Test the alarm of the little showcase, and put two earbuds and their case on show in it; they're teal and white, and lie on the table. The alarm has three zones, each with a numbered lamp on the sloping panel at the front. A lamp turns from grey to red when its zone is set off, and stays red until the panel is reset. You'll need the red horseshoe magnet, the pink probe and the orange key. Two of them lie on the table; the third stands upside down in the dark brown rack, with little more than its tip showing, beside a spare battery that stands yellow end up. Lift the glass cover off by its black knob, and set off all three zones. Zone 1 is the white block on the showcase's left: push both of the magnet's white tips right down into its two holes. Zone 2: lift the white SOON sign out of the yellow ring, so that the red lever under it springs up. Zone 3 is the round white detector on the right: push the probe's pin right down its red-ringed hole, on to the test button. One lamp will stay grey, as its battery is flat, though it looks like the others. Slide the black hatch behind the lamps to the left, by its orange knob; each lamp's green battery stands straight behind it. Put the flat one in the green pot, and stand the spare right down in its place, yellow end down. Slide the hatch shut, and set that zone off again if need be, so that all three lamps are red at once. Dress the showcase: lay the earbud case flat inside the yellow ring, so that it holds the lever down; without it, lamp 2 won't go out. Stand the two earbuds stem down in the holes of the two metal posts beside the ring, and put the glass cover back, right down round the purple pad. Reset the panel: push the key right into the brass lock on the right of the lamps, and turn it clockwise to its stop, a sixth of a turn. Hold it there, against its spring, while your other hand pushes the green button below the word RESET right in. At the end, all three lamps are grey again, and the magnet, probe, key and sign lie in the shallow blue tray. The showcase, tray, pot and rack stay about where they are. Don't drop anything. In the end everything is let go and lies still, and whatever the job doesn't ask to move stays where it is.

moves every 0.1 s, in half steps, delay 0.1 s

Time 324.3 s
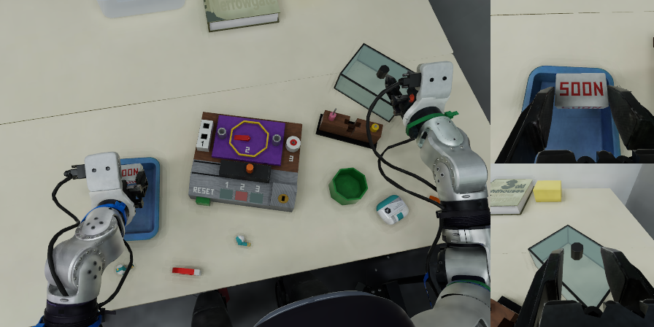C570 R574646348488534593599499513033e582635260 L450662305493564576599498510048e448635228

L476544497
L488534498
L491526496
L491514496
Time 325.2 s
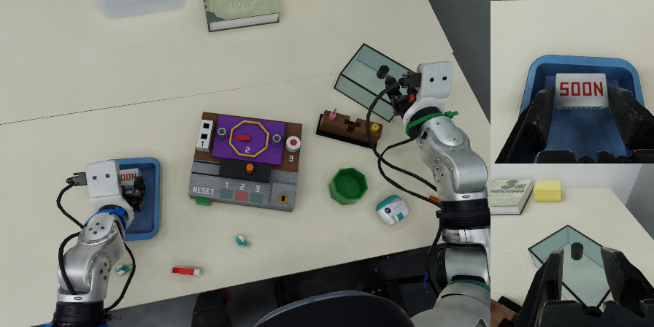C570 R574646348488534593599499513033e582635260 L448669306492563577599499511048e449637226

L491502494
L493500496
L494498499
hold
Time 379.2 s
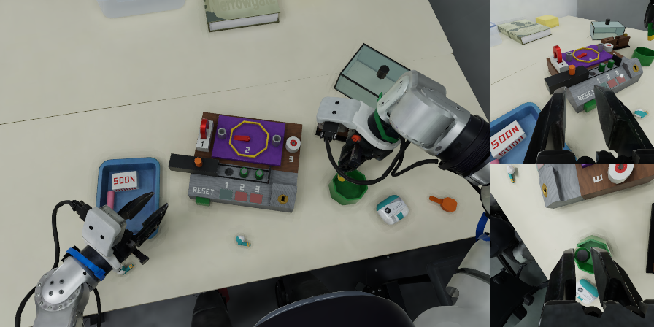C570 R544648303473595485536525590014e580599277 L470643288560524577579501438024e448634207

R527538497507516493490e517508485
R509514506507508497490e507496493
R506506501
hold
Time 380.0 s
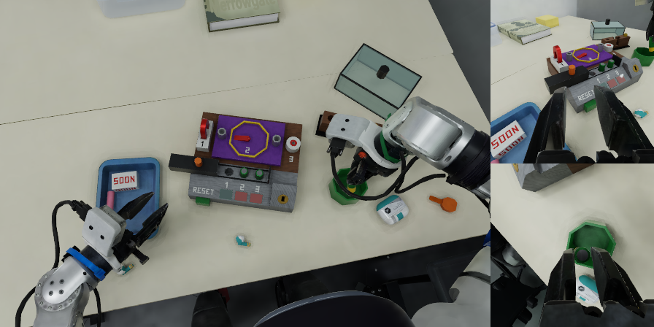C570 R549656301476597489545521587014e584602275 L470643288560524577579501438024e448634207

hold
hold
hold
R502526498
R503554495498500498490
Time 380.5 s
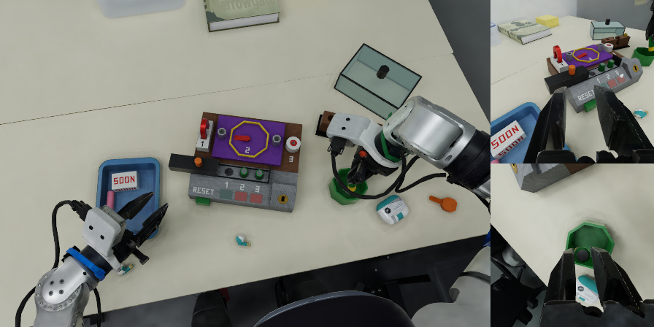C570 R549655301476597489545521587014e584602275 L470643288560524577579501438024e448634207

R499556494
R496538499
R500520502
R500516498
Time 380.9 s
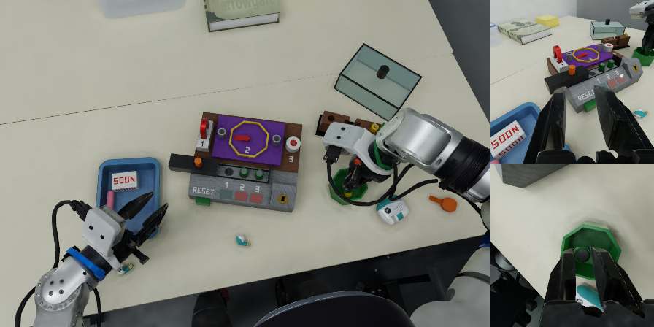C570 R549663301477597489545521587014e583606275 L470643288560524577579501438024e448634207

R501512496
R503508496
R501506496
R501506496
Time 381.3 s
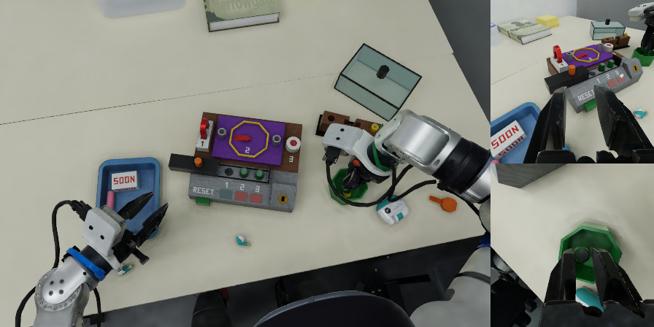C570 R549664301477597489545521587014e583607275 L470643288560524577579500438024e448634207

R501506496
hold
hold
hold
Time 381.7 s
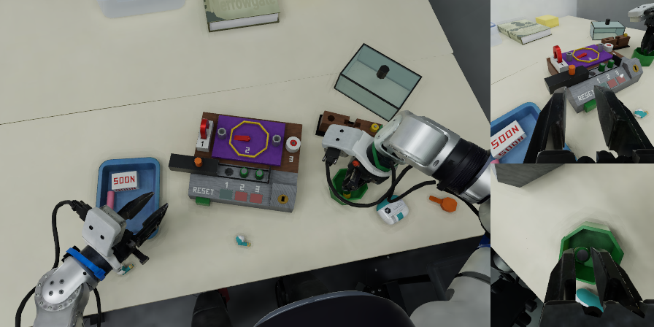C570 R549665301477597489545521587014e583607275 L470643288560524577579500438024e448634207

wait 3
R500498500500500500514
R500498500500500500509
R500498500500500500507
R500496500
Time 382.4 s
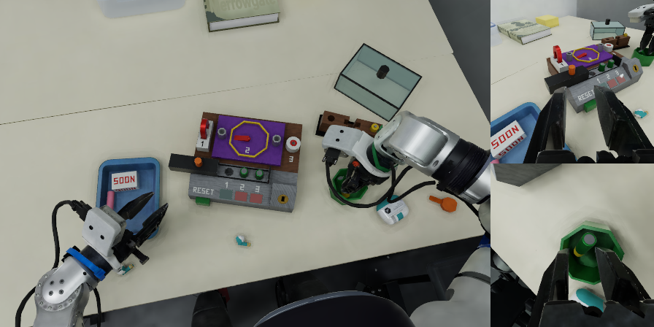C570 R550665301477597488545521587023e583607275 L470643288560524577579500438024e448634207

R502488500
R502478500
R502462502
R502452500
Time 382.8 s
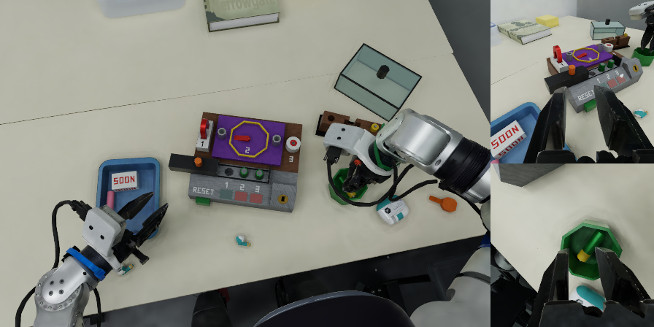C570 R550663301477597489545521587023e584605275 L470643288560524577579500438024e448634207

R512442521508510510500
R520436541517518518500
R543440578528530520500
R560450604533538519500
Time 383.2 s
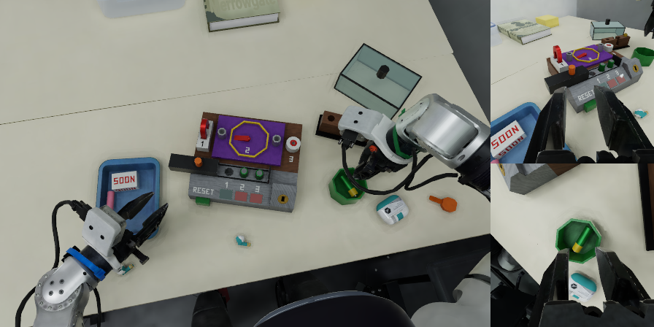C570 R553653306472596497551518584023e586601273 L470643288560524577579500438024e448634207

R575480613533538507500
R582506609530538494500
R559522578521526488500
R542528552513518486500
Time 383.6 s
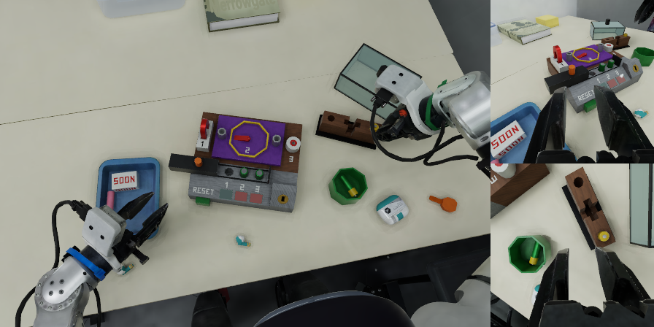C570 R564650323470593520567506574023e586601272 L470643288560524577579500438024e448634207

R524518523506508491500
R514508511503504495500
R507502504
R506502501
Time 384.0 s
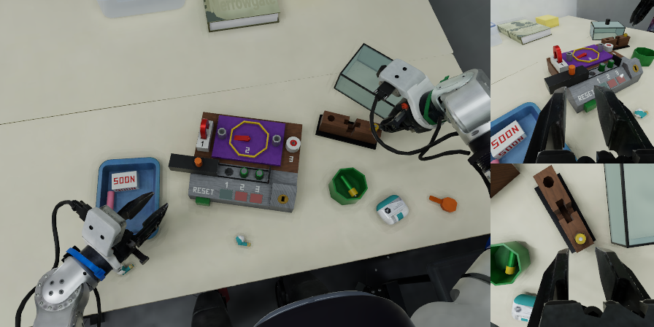C570 R567653327475594524570500571023e585603274 L470643288560524577579500438024e448634207

R504502501
hold
hold
hold
R495528505498502500510
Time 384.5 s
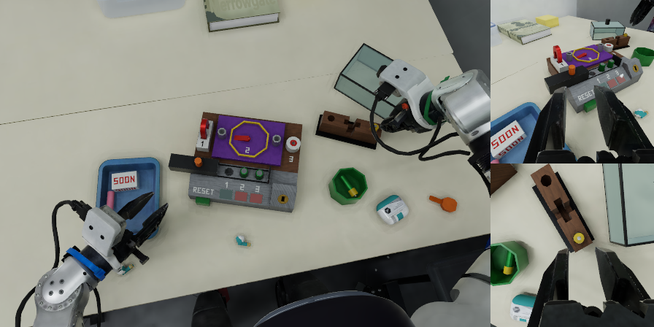C570 R568653327476594525571499571023e585603274 L470643288560524577579500438024e448634207

R490554510498500500510
R487554512498500500506
R494534511
R498516508
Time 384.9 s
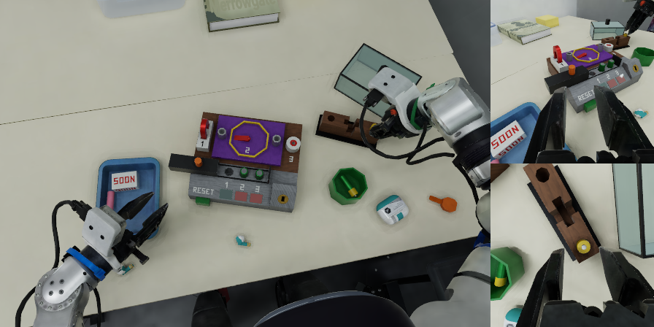C570 R566661328476594523571501571032e583607276 L470643288560524577579500438024e448634207

R499510504
R500506502
hold
hold
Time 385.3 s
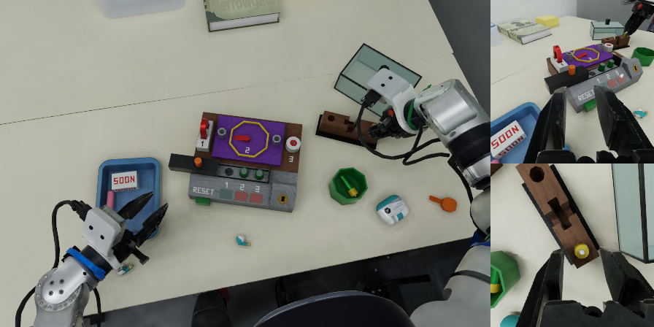C570 R566663329476594524571500570032e582608276 L470643288560524577579500438024e448634207

hold
hold
R498500500500500500468 L500500500500500500508
R498500500500500500468 L500500500500500500508
R498500500500500502481
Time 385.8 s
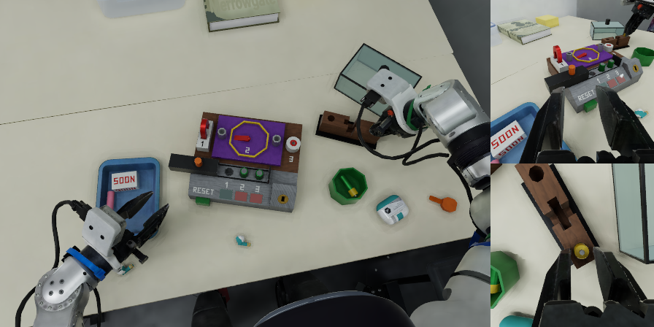C570 R566663329477594524571500570016e582608276 L470643288560524577579500438029e448634207

R498500500500500502487
R498500500500500502488
R500500500500500500487
R500492500 L517496495510510502500
R500486500 L535490491522520504500
R500474500 L567482493543538501500
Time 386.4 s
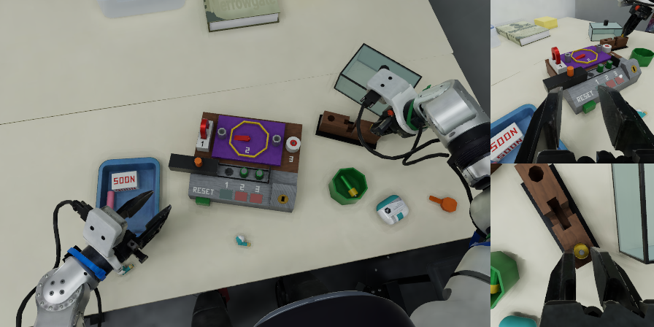C570 R566663329477594524571500570013e582608276 L472642287562522575577502436031e448635207

R500464502 L591476496558550496500
R500460502 L601476505564552489500
R500460500 L601482507560550488500
R502460500 L580490508541538490500
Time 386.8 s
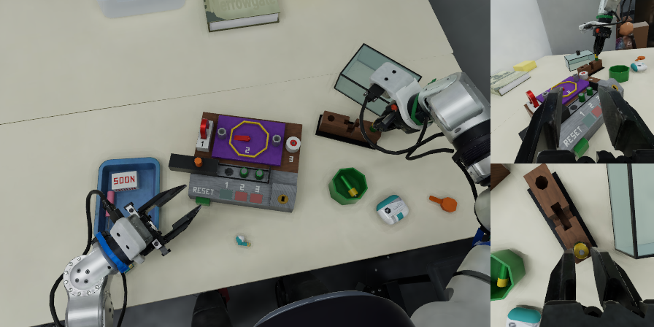C570 R566658329476594524572500570013e582605276 L486637288580495560559523423031e454642214

R502460500 L560498506526526493500
R498462500499500504490 L533502501511514498500
R492464498498500508490 L518500500506508499500
R471458492492500527490 L511498498
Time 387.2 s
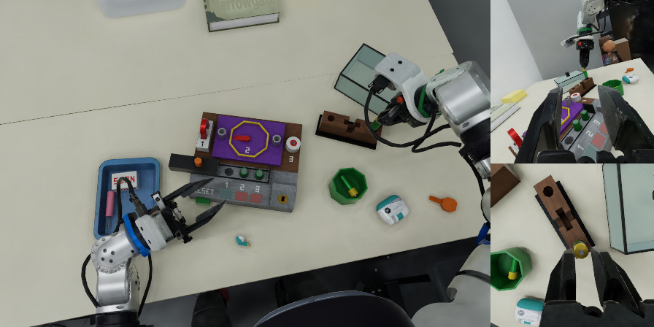C570 R565652329475594523571502570013e582602276 L494637289587484547550533420031e459646222

R452452486487500544490 L508498500
R422448472480498567490 L510498500
R399448463475494581490 L510496500
R388454450470492588490 L508496500
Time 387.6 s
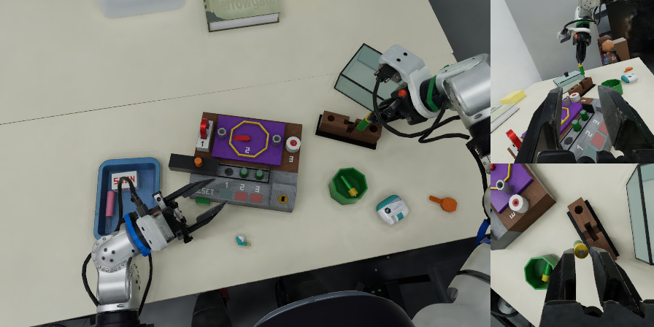C570 R556645325450586514567527569013e582602276 L494637289587484546549534419031e459646222

R389460446466490587490 L504498499
R385462442464488586490
R385462442464488584490
R388462438463488582490
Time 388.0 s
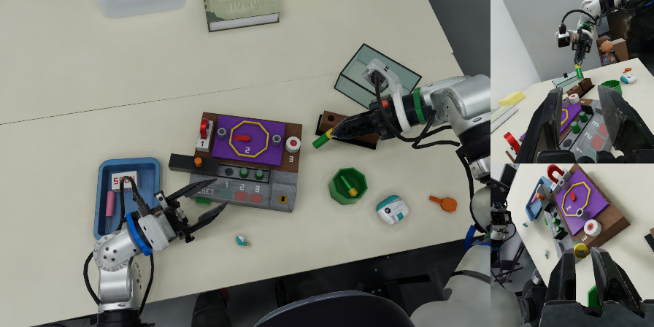C570 R538642316415553495540569560013e581608276 L495637289588484545548534419031e460646223

R389460436461488582490
R394458439462488574490
R404458443463490568490
R429462459473492550490e471556490
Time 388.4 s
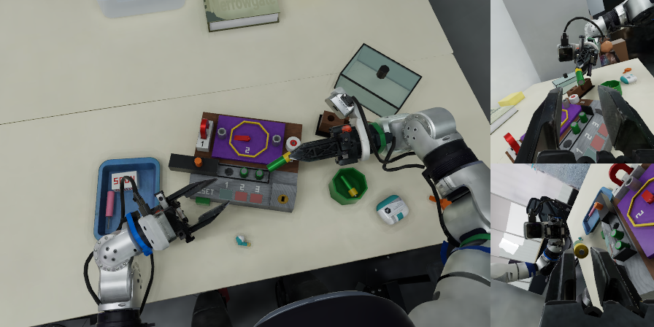C570 R521640305403514482505590543013e579619276 L495637289588484545548534419031e460646223

R451468471481494533490e477542491
R478474487492498517490
R493484494498498508490
R497488495
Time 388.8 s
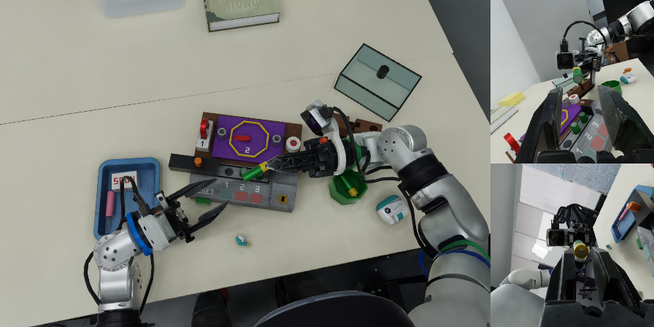C570 R511637300403490480485594530013e575627274 L495637289588484545548534419031e460646223

R497488495
R496488497
R496488497
R496490497
R498490498
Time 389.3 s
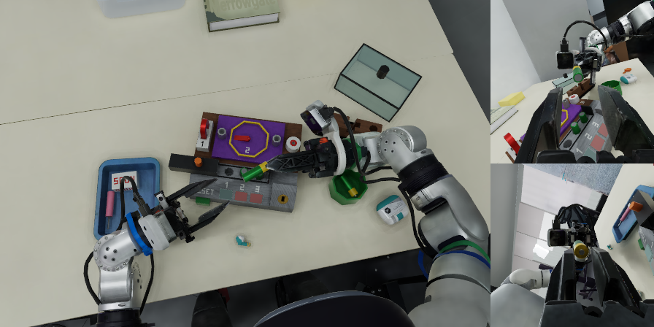C570 R511637299403489479483594530013e575627274 L495637289588484545548534419031e460646223

R498494498
R500496500
hold
hold
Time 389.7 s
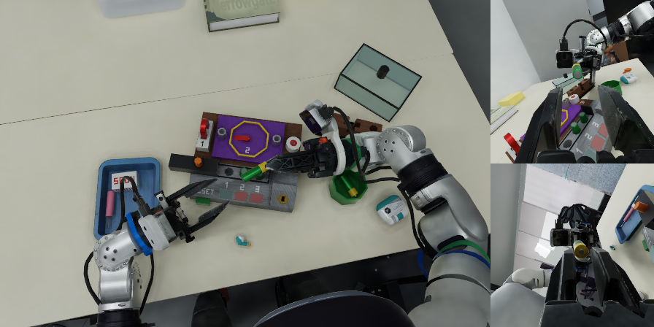C570 R510635299403488478482594530013e574627274 L495637289588484545548534419031e460646223

hold
hold
L514498509500498500500
L529496518
L540496525498496502500
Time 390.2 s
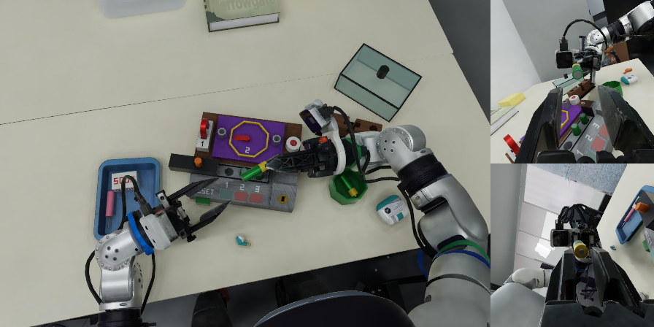C570 R510635299403488479481594530013e574627274 L496636290588483545548535420031e460647223

L542500525
L537500520
L531500517
L520500510
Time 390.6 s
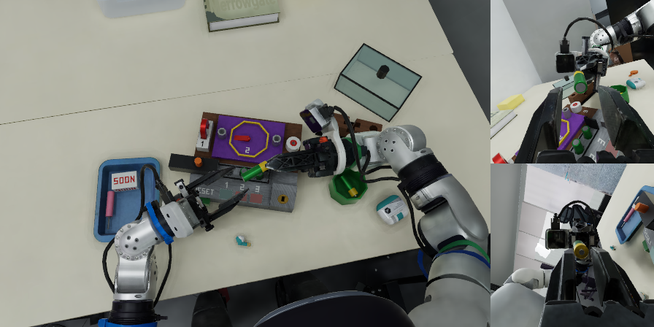C570 R511635299403488479482594530013e574627274 L503635294587484547549535420031e462648226

L515502507
L507502504
L504500503
hold
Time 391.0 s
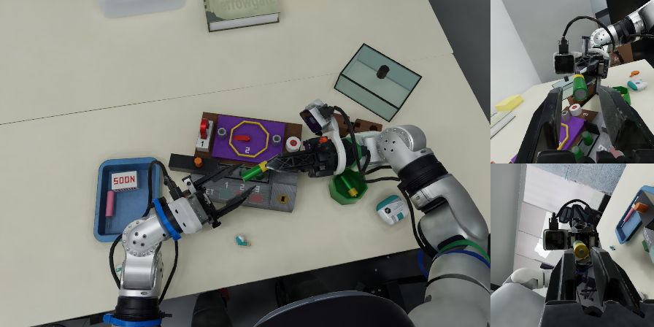C570 R511635299403488479482594530013e574627274 L505635295587485547549534420031e463648227

hold
L500500500500498500468
L500500500500498500468
L500502500500500500482
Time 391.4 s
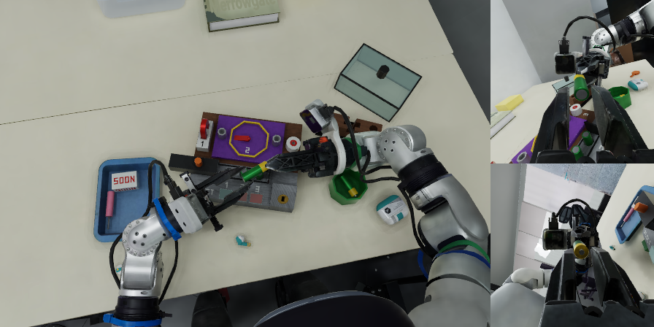C570 R511635299403488479482594530013e574627274 L505635295587485547549535420016e463648228

L500502500500500500487
L500502500500500500487
L500502500500500500487
hold
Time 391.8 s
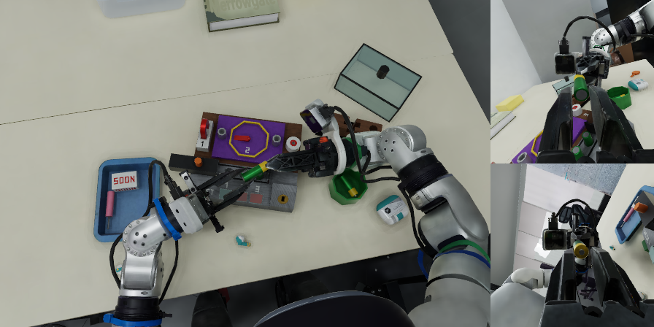C570 R511635299403488479482594530013e574627274 L505635295587485547549535420014e463648228

hold
hold
hold
R500500500500500500514
R500500500500500500514
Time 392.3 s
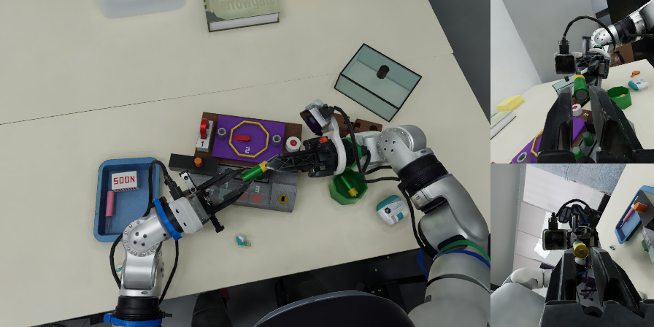C570 R511636299403488479482594530014e574627274 L505635295587484547549535420014e463648228

R500500500500500500512
R502500500
R510500502
R520502504
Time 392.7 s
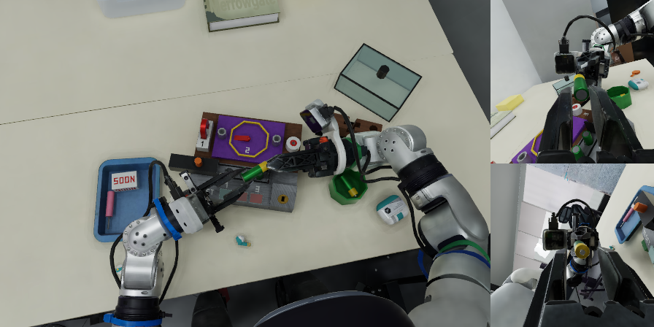C570 R511635299403488479482594530026e575627274 L505635295587485547549535420014e463648228

R537506508 L500494502494500507490
R547508510 L497490504490500516490
R557512512519514490500 L494484507481502535490
R559516510534526483500 L493480513474502548490
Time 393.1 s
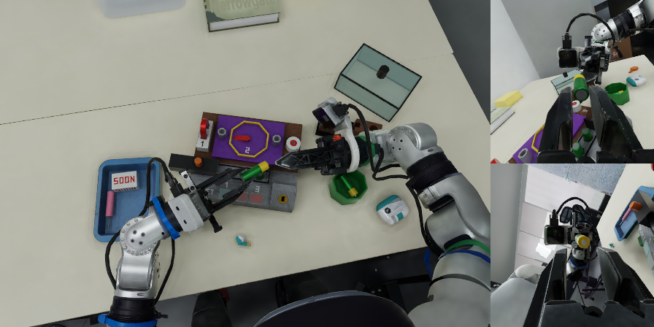C570 R517636301403489480483594531026e578625273 L505635295588493547547535419014e460646229

R561512511559536473500 L489484516465502558490
R553502511574538470500 L486492518461502561490
R548498514585538465500 L482506519458500565490
R544494515589536463500 L477516522455498568490
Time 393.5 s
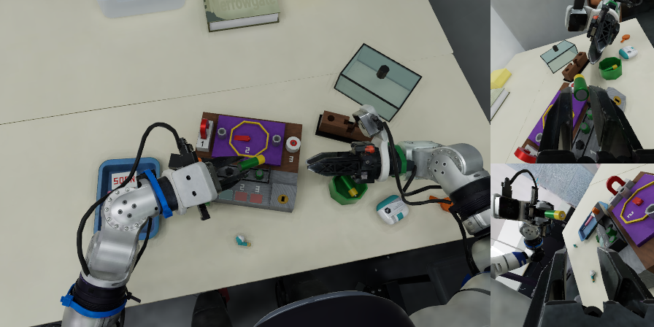C570 R529641302401511500509581558026e590623262 L503631298585532542531535411014e451634239

R545492520594532462500 L471526523452498572490
R549494520596528461500 L464536525452494574490
R554492524593522464500 L457550528454492576490
R561494523589518465500 L457556528454492576490
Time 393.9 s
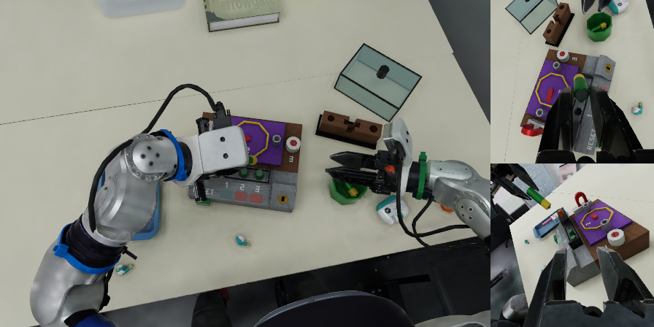C570 R538644304408527529538539584026e597619249 L502634301563573525514521403013e451616255

R553494521566512475500 L462566527459494571490
R542496515546506483500 L460572524464492566490
R525498509524502491500 L465558521476492546490
R516504503509502494500 L472538519487494532490e537476520
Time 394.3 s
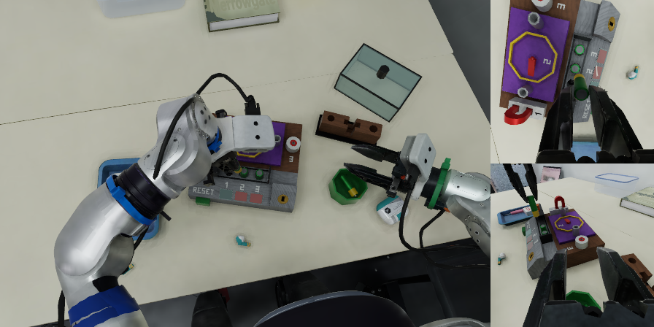C570 R546642307414525544546502589026e599620242 L499645303528596503508501400013e461606265

R508504500 L478520518499494516490e515480507
R506504499 L491514512501496504490
R507504497 L496504511
R507506497 L498494512504496499490
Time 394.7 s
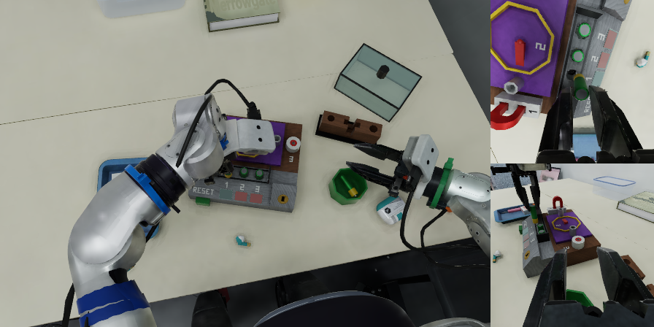C570 R547642307414525545546499589026e599621242 L496651304517598498508497400013e465604267

R504504499e499506494 L498488512504496499490
L498488512504496499490
L498488512504496499490
L498488512504496499490
